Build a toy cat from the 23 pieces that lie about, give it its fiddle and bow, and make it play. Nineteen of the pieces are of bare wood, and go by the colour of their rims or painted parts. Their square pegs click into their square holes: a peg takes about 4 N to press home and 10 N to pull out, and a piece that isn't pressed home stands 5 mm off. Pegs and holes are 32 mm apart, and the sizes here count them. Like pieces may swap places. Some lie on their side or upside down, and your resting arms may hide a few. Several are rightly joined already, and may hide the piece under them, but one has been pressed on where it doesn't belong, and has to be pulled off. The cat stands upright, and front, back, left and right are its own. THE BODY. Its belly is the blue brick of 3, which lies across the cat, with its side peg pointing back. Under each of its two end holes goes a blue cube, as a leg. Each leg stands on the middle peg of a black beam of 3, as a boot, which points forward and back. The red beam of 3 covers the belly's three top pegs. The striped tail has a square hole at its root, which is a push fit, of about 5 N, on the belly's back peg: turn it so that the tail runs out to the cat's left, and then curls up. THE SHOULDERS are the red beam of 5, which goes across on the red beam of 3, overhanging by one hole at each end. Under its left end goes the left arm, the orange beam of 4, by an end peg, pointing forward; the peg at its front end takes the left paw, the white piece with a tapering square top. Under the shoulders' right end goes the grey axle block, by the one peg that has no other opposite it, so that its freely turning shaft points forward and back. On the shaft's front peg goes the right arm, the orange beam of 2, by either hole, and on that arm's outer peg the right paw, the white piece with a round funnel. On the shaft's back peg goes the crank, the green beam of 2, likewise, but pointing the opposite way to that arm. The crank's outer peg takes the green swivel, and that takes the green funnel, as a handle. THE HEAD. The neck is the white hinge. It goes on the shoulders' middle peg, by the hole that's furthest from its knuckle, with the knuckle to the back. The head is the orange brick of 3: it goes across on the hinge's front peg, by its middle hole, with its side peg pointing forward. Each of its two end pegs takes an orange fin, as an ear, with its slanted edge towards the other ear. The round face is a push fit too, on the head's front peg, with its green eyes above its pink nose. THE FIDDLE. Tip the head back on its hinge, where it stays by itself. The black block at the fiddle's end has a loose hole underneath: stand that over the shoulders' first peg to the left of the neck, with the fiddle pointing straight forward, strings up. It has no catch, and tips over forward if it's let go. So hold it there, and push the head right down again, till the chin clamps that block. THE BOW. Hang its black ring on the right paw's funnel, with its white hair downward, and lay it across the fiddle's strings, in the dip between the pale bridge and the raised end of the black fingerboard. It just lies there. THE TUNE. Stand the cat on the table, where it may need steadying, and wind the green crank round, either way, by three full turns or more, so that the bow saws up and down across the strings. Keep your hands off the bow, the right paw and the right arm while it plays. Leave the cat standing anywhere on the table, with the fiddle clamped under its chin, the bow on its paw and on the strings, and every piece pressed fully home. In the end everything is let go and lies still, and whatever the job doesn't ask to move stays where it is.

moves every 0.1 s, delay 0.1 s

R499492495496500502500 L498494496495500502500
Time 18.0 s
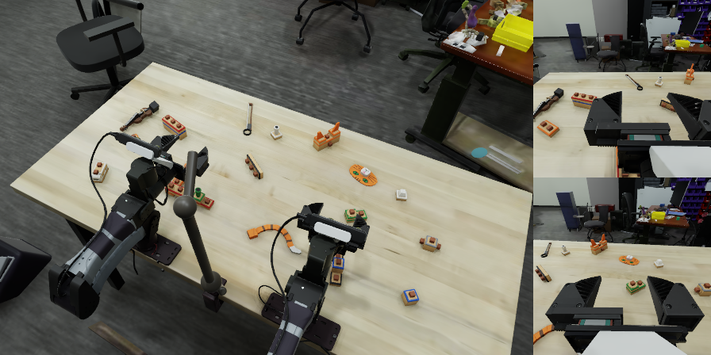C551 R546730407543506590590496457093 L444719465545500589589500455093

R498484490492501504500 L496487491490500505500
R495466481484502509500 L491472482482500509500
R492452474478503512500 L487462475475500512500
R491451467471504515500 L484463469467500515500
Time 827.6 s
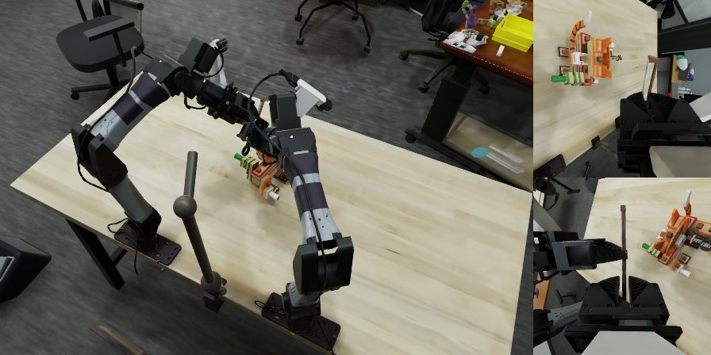C551 R486689434460564565582557494007 L494684450579561496555426462015

R499499500500500500494
R499499500500500500494
R500499500500500500494
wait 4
L500501500500500500518
L500501500500500500518
L500501500500500500515
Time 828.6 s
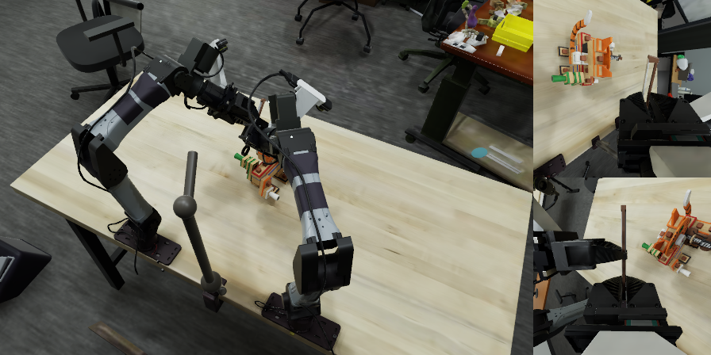C551 R486689434460565565582557494007 L494684450579561496555426462024

R500498499
R500497499
R500497499
R500497499 L494496500498498500500
R500497499 L487491501496497500500
R500497499 L473484502494494501500
R500497499 L462475503494491502500
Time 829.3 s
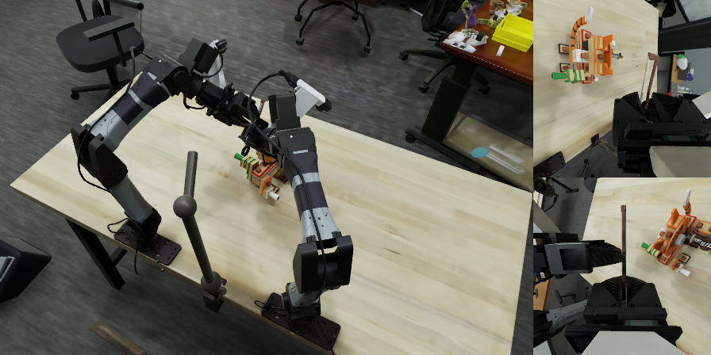C551 R486689434460565565582557494007 L492684449579561495556425465031

R506504497501504497494 L453481505501490506500
R513511496500507495494 L449493503507492510500
R526526493499514489494 L450505502511494514500
R538536491499520484494 L451505503515494515500
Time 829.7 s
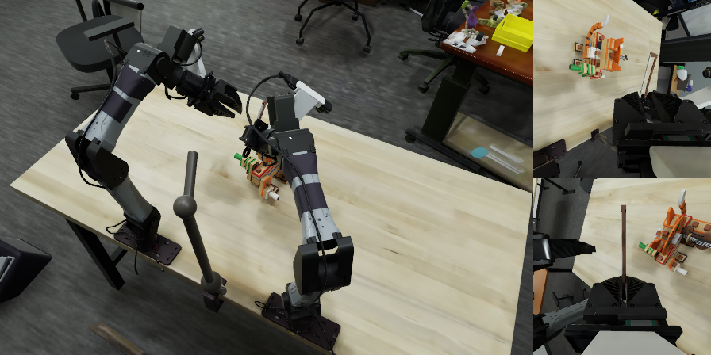C551 R488693433466567566584553489007 L478679454575566505564429470031

R549546490499526477494 L458501503516496513500
R558549491500530473494 L462499504515496512500
R562548493502531471494 L474498503511497508500
R564545494503531470494 L483498502507498506500
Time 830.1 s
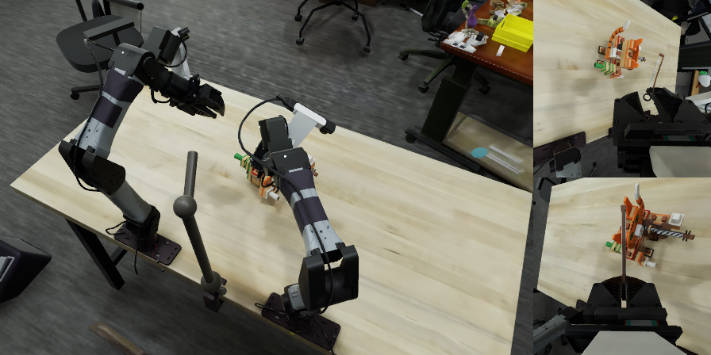C551 R499711428498576565590530467007 L468680455568572516572440465031

R558535496504527472494 L490497501505499503500
R552527497505524475494 L492497501504498502500
R543517498505519479494 L492496501504498502500
R537515498504516482494 L493496501503498502500
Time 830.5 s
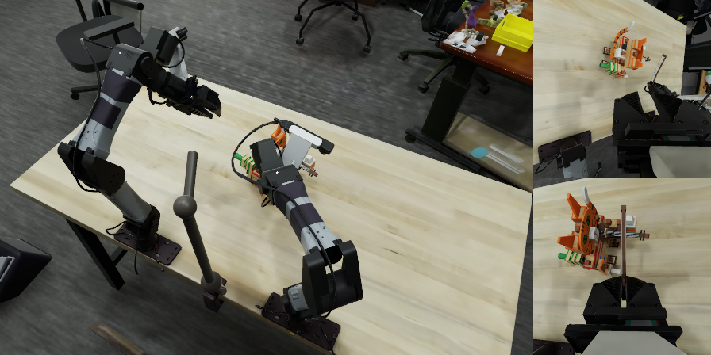C551 R512724426531572562586508449007 L467681454567573516573442464031

R529511498503513486494 L493495501503498501500
R524511498502510488494 L493495501503498501500
R519509497501508490494 L494495501503498501500
R517508497500507491494 L494495501503498501500
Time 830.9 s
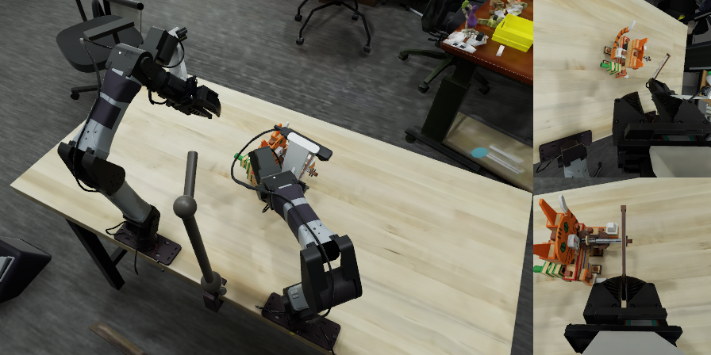C551 R518727427543567560581500442007 L467681454566573516573442464031

R513506497500505493494 L494495501503498501500
R510505496500504495494 L494495501503498501500
R509505496500503496494 L494495501503498501500
R508504496499503496494 L494495501503498501500
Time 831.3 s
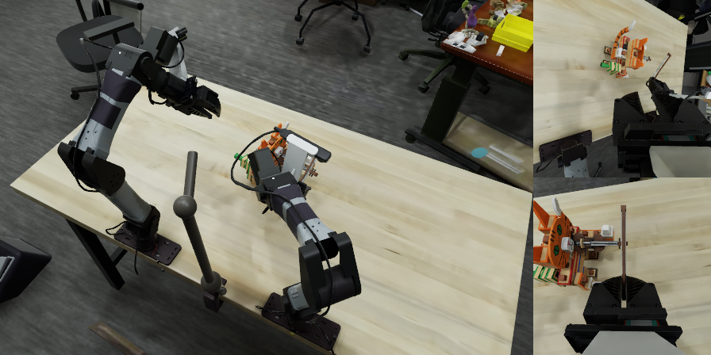C551 R519728427546566559580498440007 L466681454566573516573442464031

R507504496499503496493 L495495501503498501500
R508504496499502496494 L496497500
R507504496499502496494 L498498500
R507504495499502496494 L498499500
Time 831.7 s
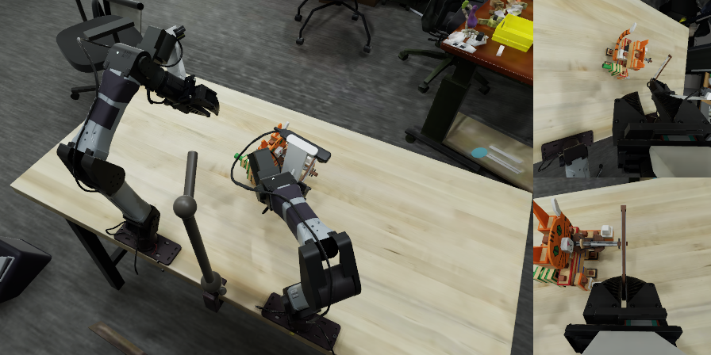C551 R519728427547566559580498440007 L465680455565573519574443464031

R507504495499502496494
R507504495499502496493
R508504495499502496494
R508504495499502496493
R508504495499502496494
R508504495499502496493
R508504495499502497493
R506503496499502497493
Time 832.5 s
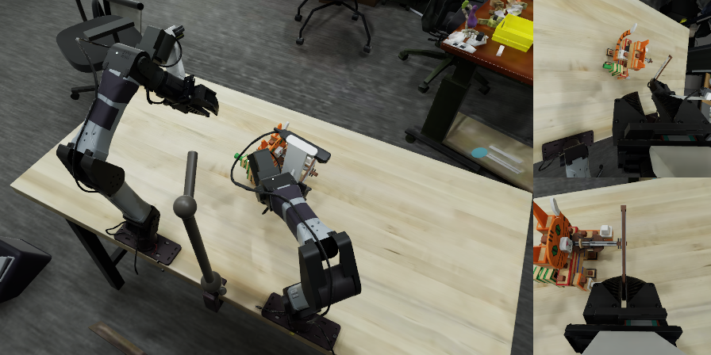C551 R520729426548565559579496439007 L465680455565573519574444464031

R504500498
R504499498
R503500499
R503500498
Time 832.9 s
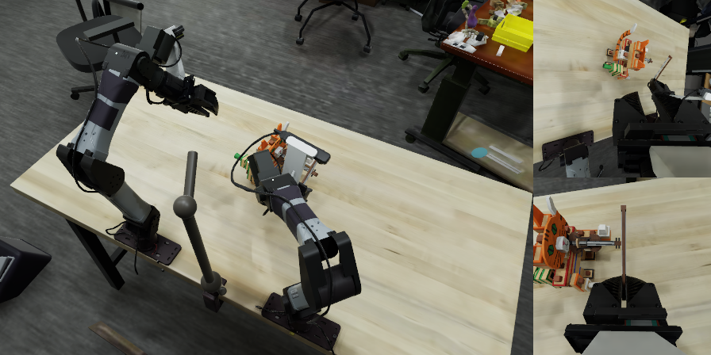C551 R520729426549565558579496439007 L465680455565573519574444464031

R503500498
R503500498
R503500498
R503500499
R502500499
R502501499
R502501499
R502501499 L501504501496497499500
R502501499 L501509503492494499500
R501501499 L502519506483488498500
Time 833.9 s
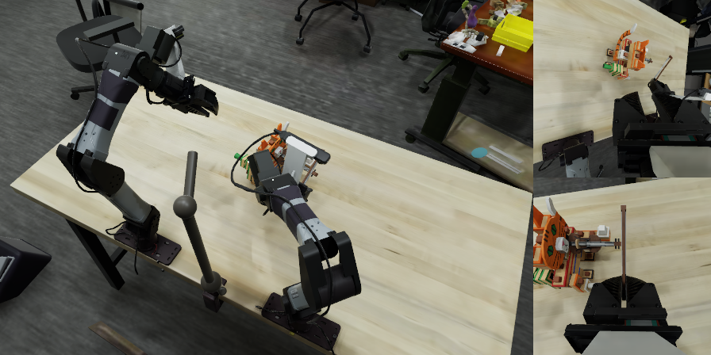C551 R520729426549564558579496438007 L465680455565573519574443464031

R501501499 L503529509475483498500
R501501499 L505538513468478498500
L508542516463474498500
R501501499 L509545517461471498500
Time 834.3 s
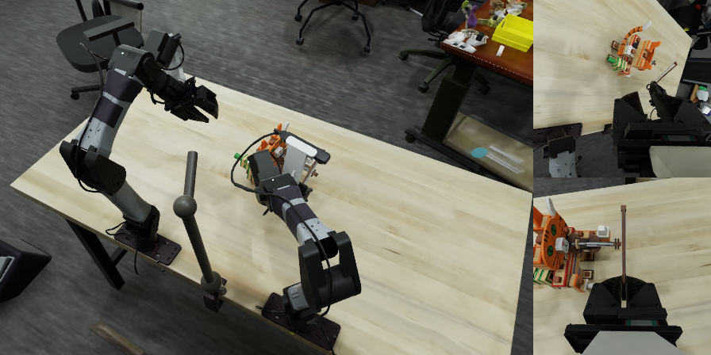C551 R521729426550564558579495438007 L464687457562577515579439489031

L509546516460470499500
L509546515460468500510
L509547515460467501510
L509549514462468503510
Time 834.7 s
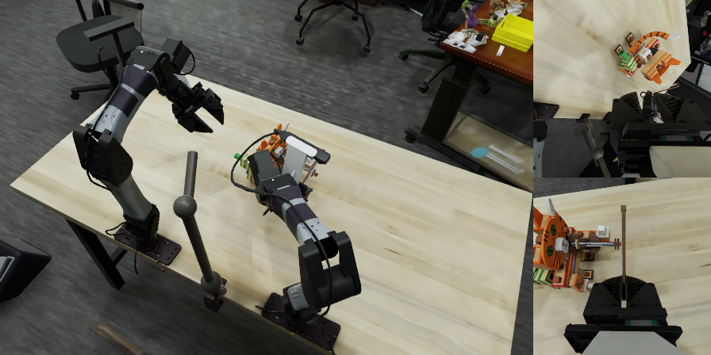C551 R521729426550564558579495438007 L464703464557582502575446538041

L508550514463469504506
L508550513468472504507
L508551513472475504505
L510545507479483503500
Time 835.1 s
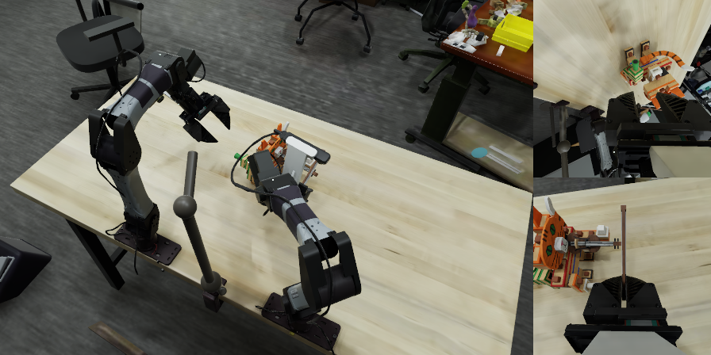C551 R521729426550564558579495438007 L465716468554584493565464567049

L512539504486489502500
L512531499491494501500
L512526496493497500500
L511522494493498500500
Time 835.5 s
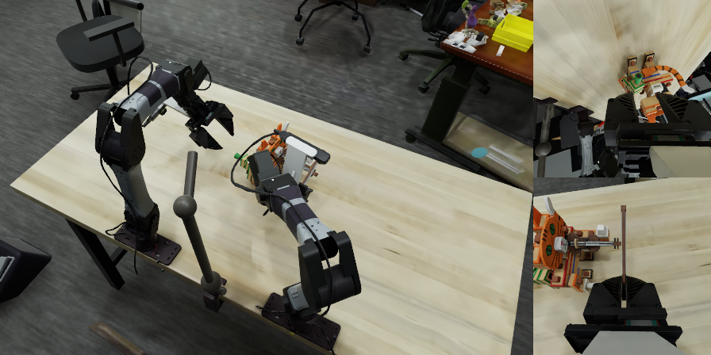C551 R521729426550564558579495438007 L467726471553584491558471576050

L509520493493498501500
L506517493493498501500
L504515492493499501500
L502514492493499502500
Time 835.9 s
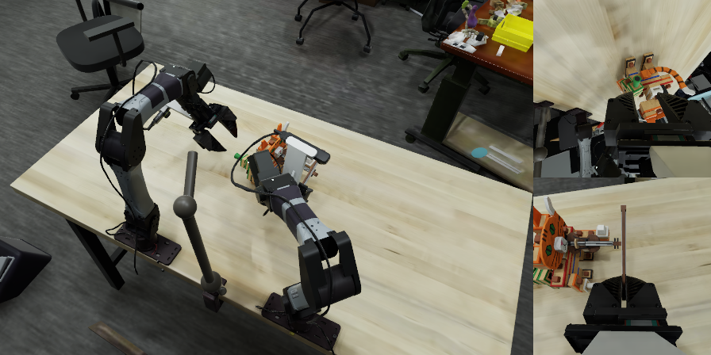C551 R521729426550564558578495438007 L469728471554584492557470576050

L502514491492499502500
L502514490492499502500
L501514490492499502500
L501514490492499502500
L501514490492499502500
L501514489492499502500
L501514489492499502500
L501514489492499502500
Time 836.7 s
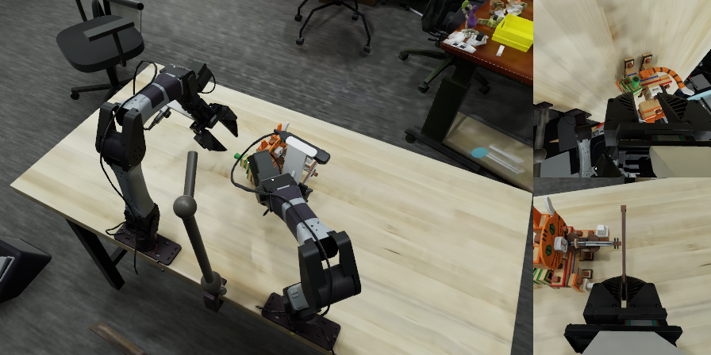C551 R521729426550564558578495438007 L470728472554584493557469576050

L501513489492499502500
L501513490492499502500
L501513490492499502500
L501513490492499502500
L501513489492499502500
L501513489492499502500
L500511491492499502500
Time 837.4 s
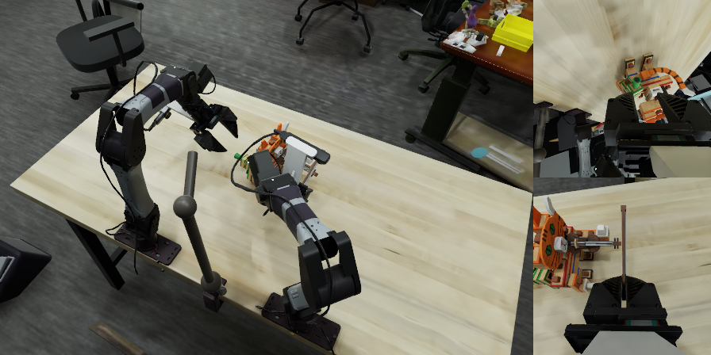C551 R521729426550564558578495438007 L470729471554584492557471577050

L500509492493499501500
L500509492494499501500
L500508493494499501500
L500507492494499501500
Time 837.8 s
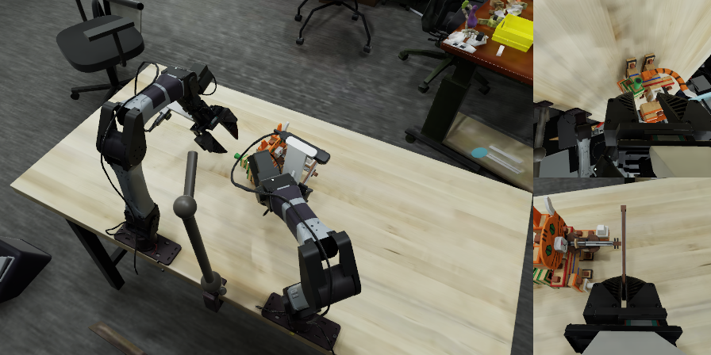C551 R521729426550564558578495438007 L470730471554584491557472577050

L500507492494499501500
L500507492494499501500
L500507493494499501500
L500507493494500501500
L501507493495500501500
L501506493496500501500
L501504494496500500500
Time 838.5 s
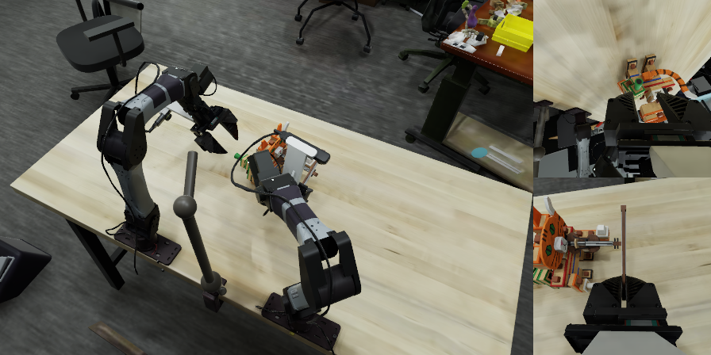C551 R521729426550564558578495438007 L470731471553584491557473578050

L500504494496500500500
L500504494496500500500
L500504494496500500500
L500505494496500500500
L500505494496500500500
L500504494497500501500
L500503495497500501500
L500503496497500501500
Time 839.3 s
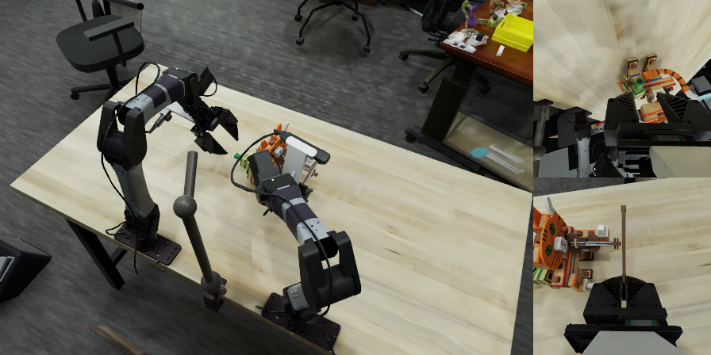C551 R521729426550564558578495438007 L470731470553584489557474578050

L500503496497500501500
L500503496
L500503496
L505509495
L510515493
L513520492497500500500
L514520495
L513518498
L513517500
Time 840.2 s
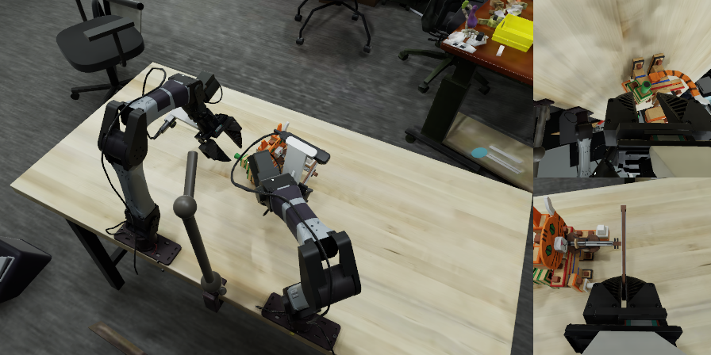C551 R521729426550564558578495438007 L473736467553584487558476578050

L511516500
L510514501
L508513501
L507511501
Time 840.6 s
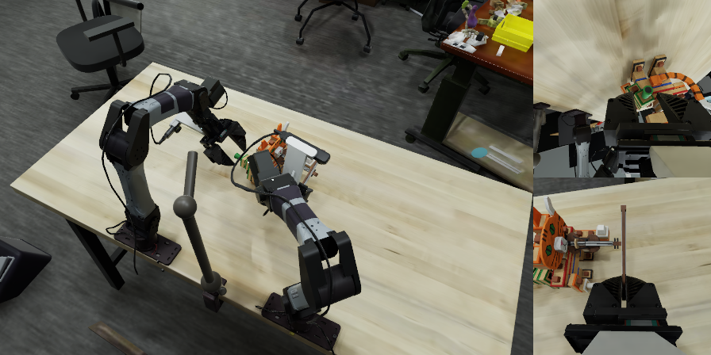C551 R521729426550564558578495438007 L476740466553584487558476578050

L504509500
L502507500
L501506500
L500505500
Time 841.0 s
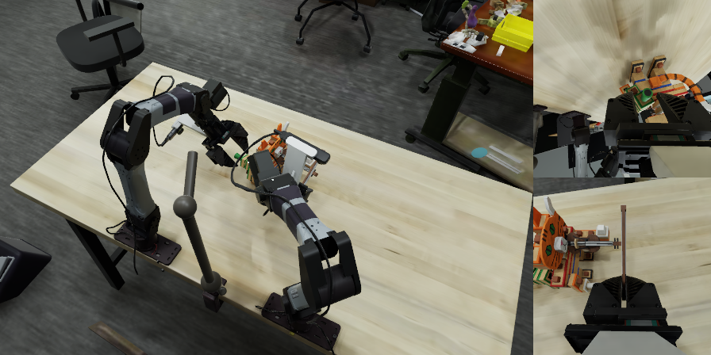C551 R521729426550564558578495438007 L477741467554583487557475578050

L500505499
L499505499
L500506499
L500505499
L500505499
L499505498
L499505498
L499506499
L499505499
L500505498
L500505498
L500505499
L499505499
L499505499
L499505499
L499505499
L499505499
L499505499
L499504499
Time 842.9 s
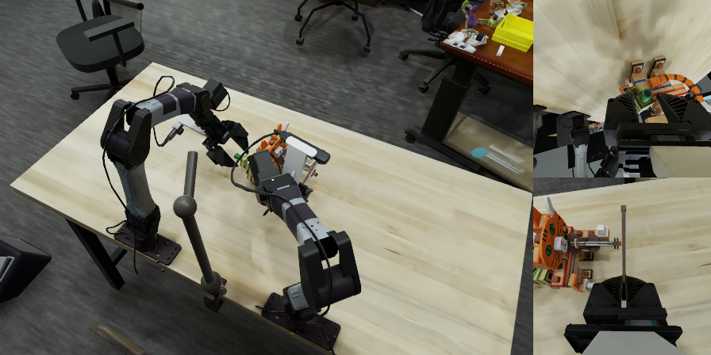C551 R521729426550564558578495438007 L477742467554583487557476578050

L500502499
hold
L500501500500500500495
L499501500500500500495
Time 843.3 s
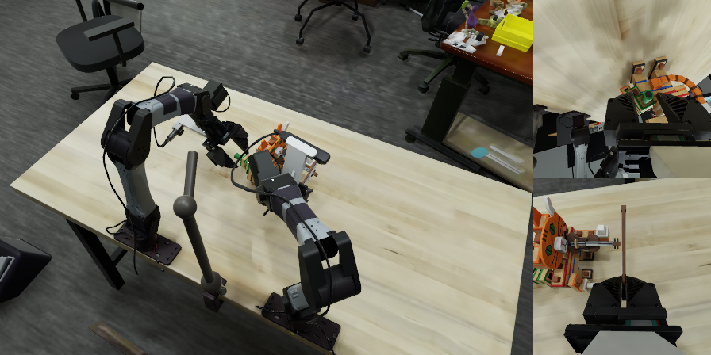C551 R521729426550564558578495438007 L478742466554583487557476579049

L499501500500500500492
L499501501500500500492
L500500501500500500492
L500500501500500500492
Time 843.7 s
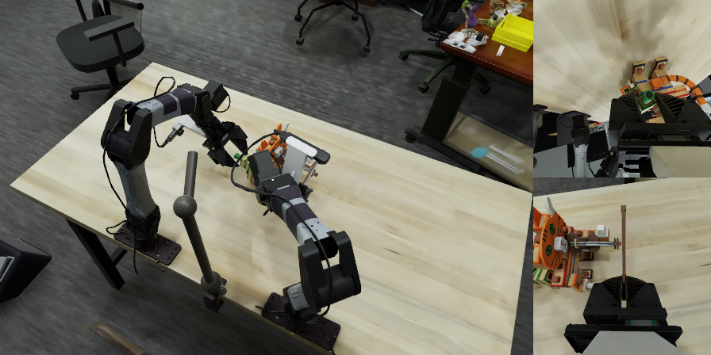C551 R521729426550564558578495438007 L477743466553583486557476579037

L500500501500500500492
L500500501500500500492
L500500501500500500492
L500499501500500500492
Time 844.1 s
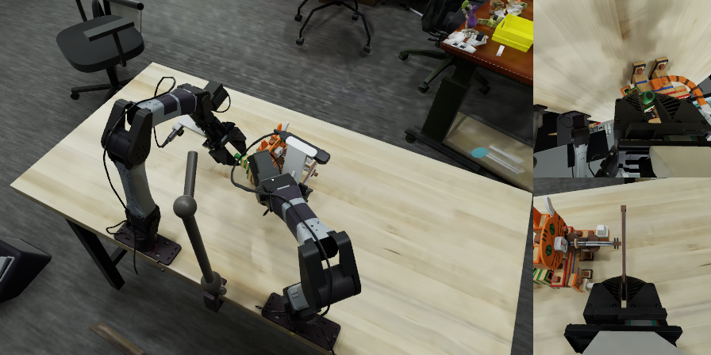C551 R521729426550564558578495438007 L477743466553583486557477579025

L500499501501500500492
L500498500501501500492
L500498500501501500492
L500498501501500500492
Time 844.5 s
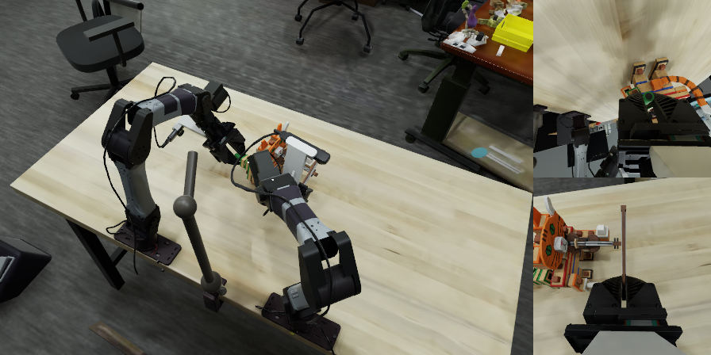C551 R521729426550564558578495438007 L478743466553583486557477579018

L500498501501500500495
L500498501501500500495
L500498501501500500506
hold
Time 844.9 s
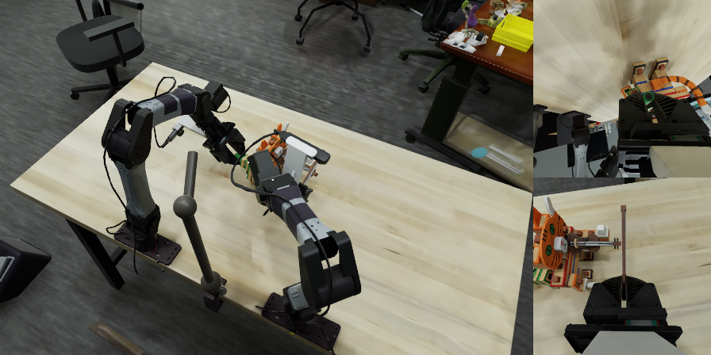C551 R521729426550564558578495438007 L478743466553583486557477579018

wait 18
L501499502
L502500503
L504502506
L506504509
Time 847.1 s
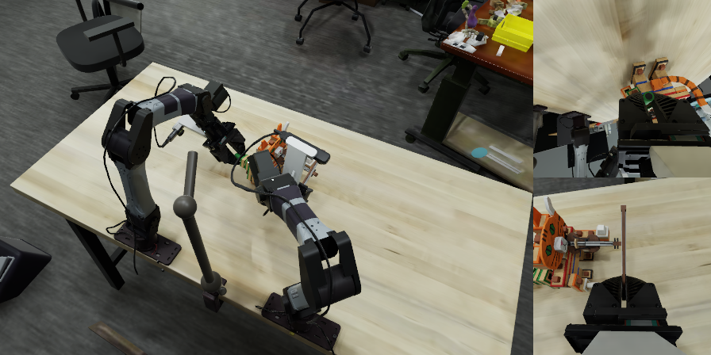C551 R521729426550564558578495438007 L478743466553584486557477579018

L508507511
L509510512
L509512511
L509514510
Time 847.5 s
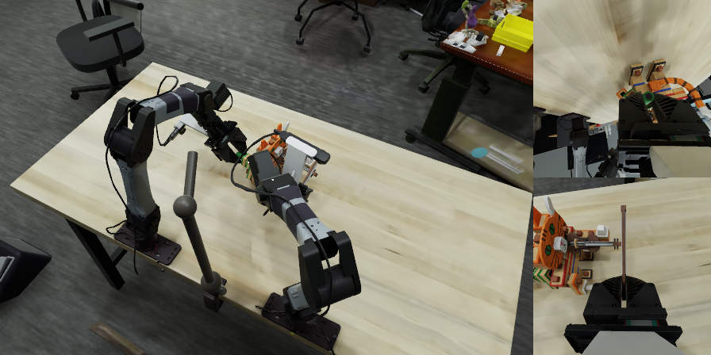C551 R521729426550564558578495438007 L479744468553584487558476578018

L507516508
L506518507
L505520505
L503522503
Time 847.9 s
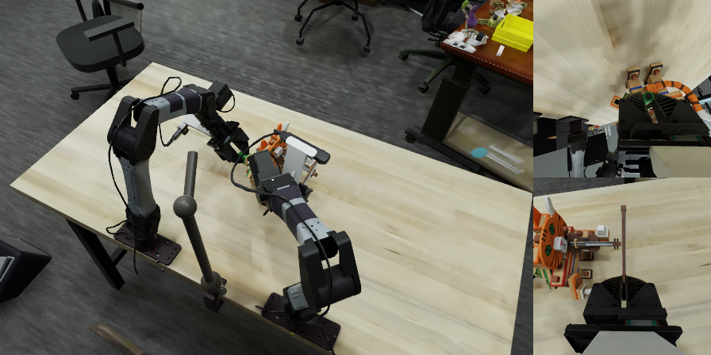C551 R521729426550564558578495438007 L480746471553584488557475578018

L502522501
L501522500
L500521498
L499520497497500501500
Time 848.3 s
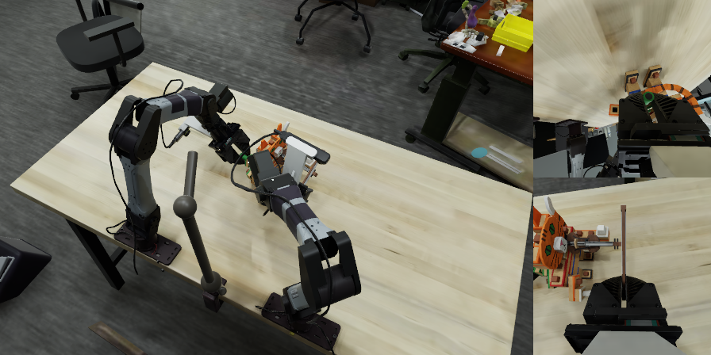C551 R521729426550564558578495438007 L481748472554584489557474578018

L499518497496500501500
L498516497496500501500
L498516496496500501500
L498514496496500501500
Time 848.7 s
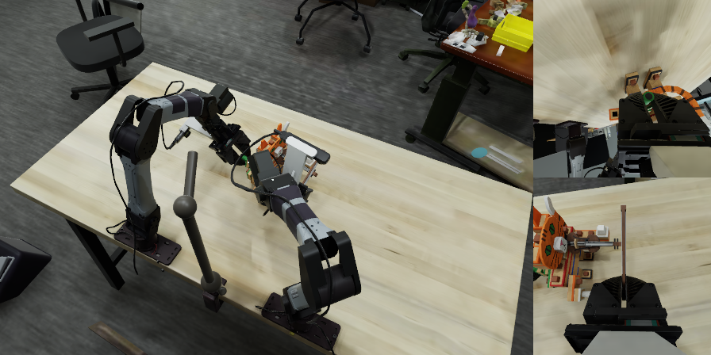C551 R521729426550564558578495438007 L481750472554584489557473578018

L499514496496500501500
L498514496496500501500
L498514496496500501500
L498514496496500501500
L499514496496500501500
L498514496496500501500
L498512496497500501500
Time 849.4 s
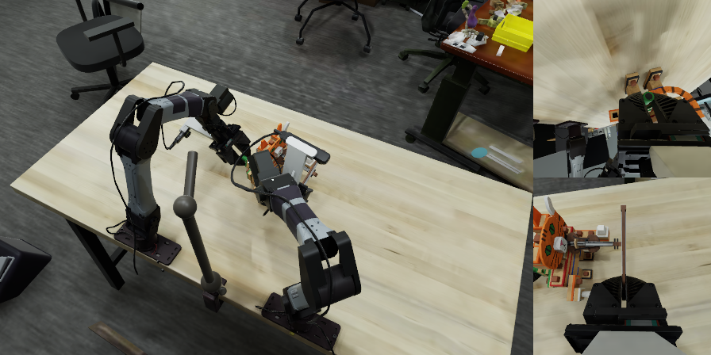C551 R521729426550564558578495438007 L481751472554584488557474578018

L499510496
L499509496
L498509496
L498509496
L498509496
L498509496
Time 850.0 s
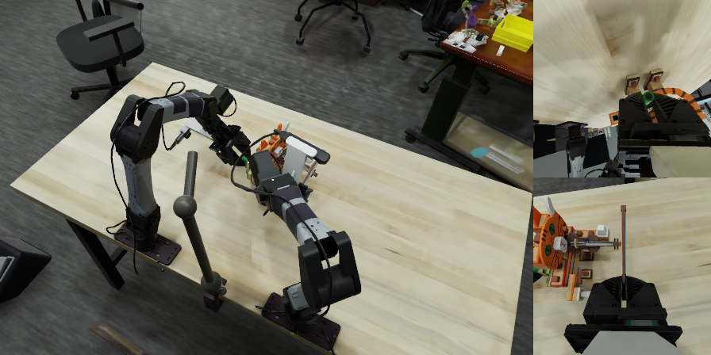C551 R521729426550564558578495438007 L481751472554584488557474578018

L498508496
L498507496497500500500
L498506496
L499505496
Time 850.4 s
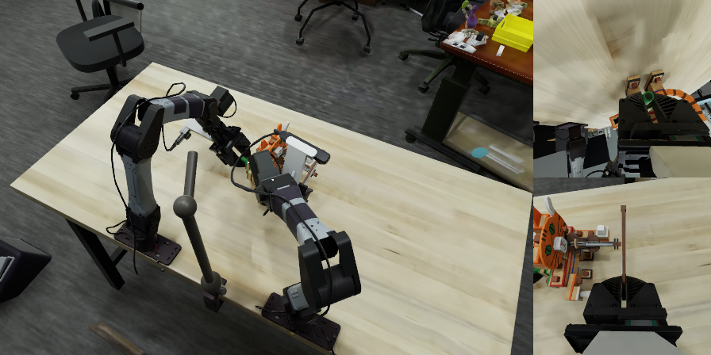C551 R521729426550564558578495438007 L481752472554584488557474578018

L500504495
L500504495
L500503495
L499503496
R497508501502502500494 L499503496
R493516502503504499493 L499504496
R486524507503503498493 L500503495
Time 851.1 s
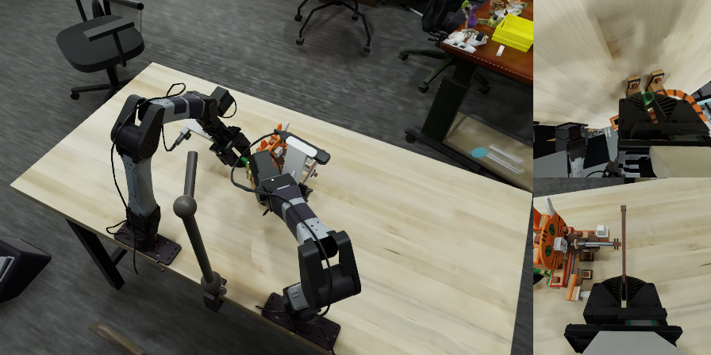C551 R520729426550564558578495438007 L481752472553584488557474578018

R480529511501502496493 L500503495
R481523513501501497493 L500503495
R483515514502502499493 L500503496
R487506512504502500493 L499503496
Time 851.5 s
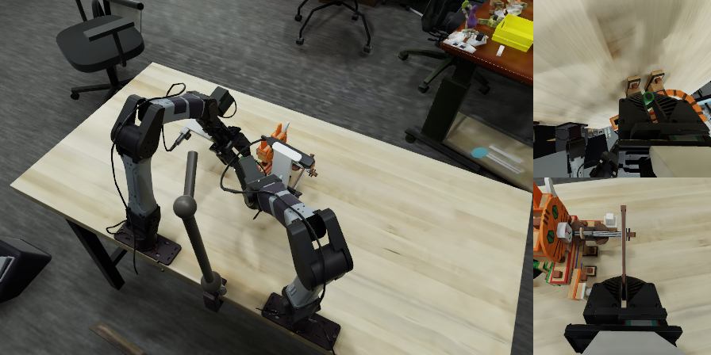C551 R514739430553564556578491438007 L481752472553584488557474578018

R488500512504502501493 L500503496
R489498510504501501493 L500502495
R491498508503501500493 L500502496
R495498505 L500502496
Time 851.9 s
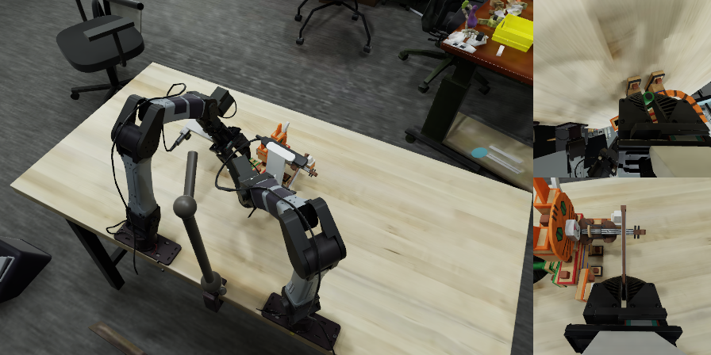C551 R511740433553563557577493437007 L481753472553584488557475578018

R497498503 L500502496
R499498502 L500502496
R499497501 L500502496
R499498501 L500502496
R499498501 L500502496
R499498501 L500501496
R499498501 L500501496
R499498501 L501501496
R499498501 L501500497
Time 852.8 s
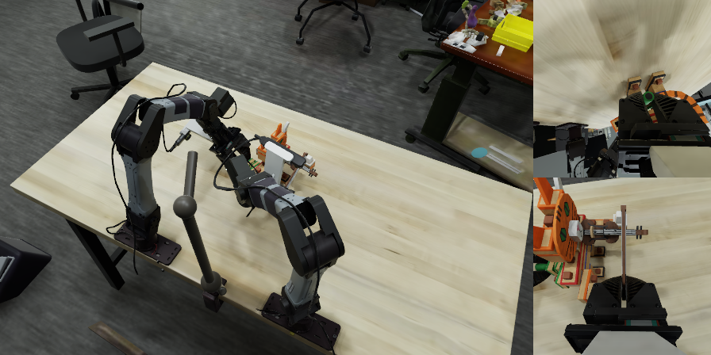C551 R510740433553562558577493436007 L481753471553584488557475578018

R499499501 L501500497
L500500497
L501500497
L501500497
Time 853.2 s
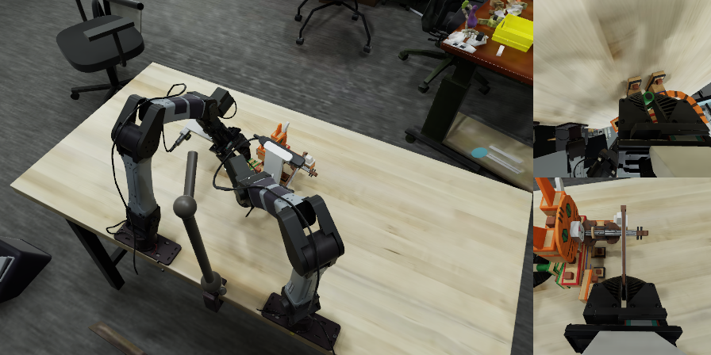C551 R510740434554562558577493436007 L481753471553584488557475578018

L501500497
L501500497
L501500497
L501500497
L501500497
L500500498
hold
hold
L501500498
L501500498
L501500498
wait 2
R499499501
R498499501
R498499502
R498500501
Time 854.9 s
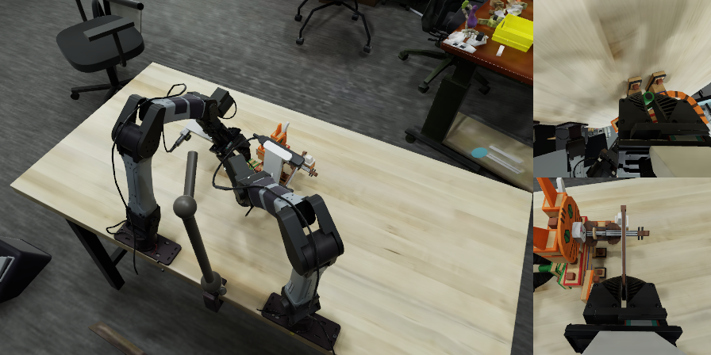C551 R509740434553561558577494436007 L481753471553584487557475578018

R499500501498501499493
hold
R500500499
R501501497
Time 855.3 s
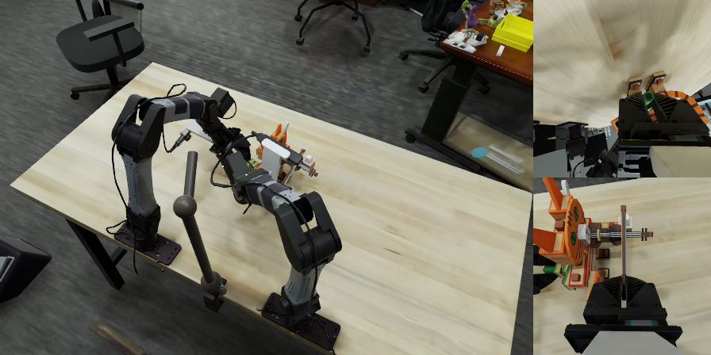C551 R508739436553562558577495436007 L481753471553583487557475578018

R502501497497500499493
R502502497
R503502496
R503503496
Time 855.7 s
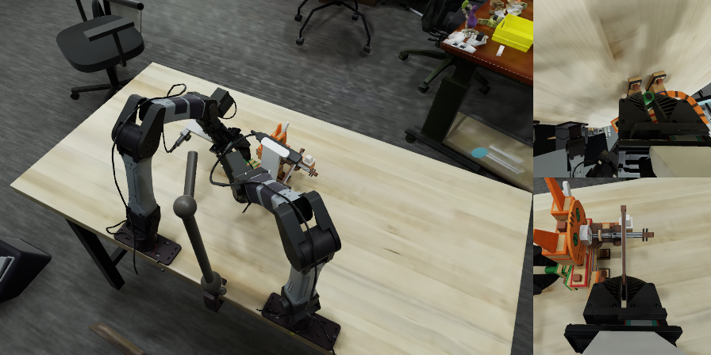C551 R508739436553562558577494436007 L481753471554583487557475578018

R503503496
R503503496
R503503496
R503503496
R502502497
R502502498
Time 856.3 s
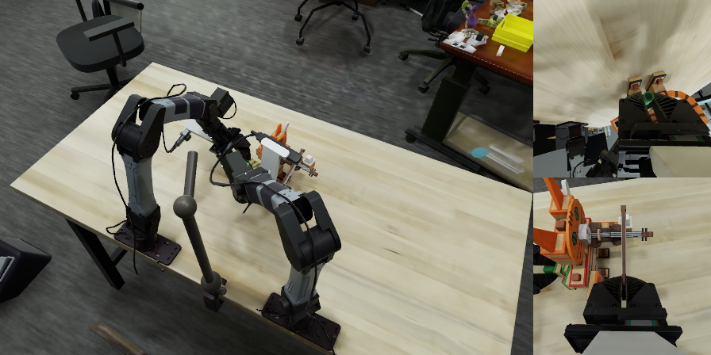C551 R508739436554562557576493436007 L481753471554583487557475578018

R501501499
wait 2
R501501500
R501501500500499501493
hold
R500502500
R499502499
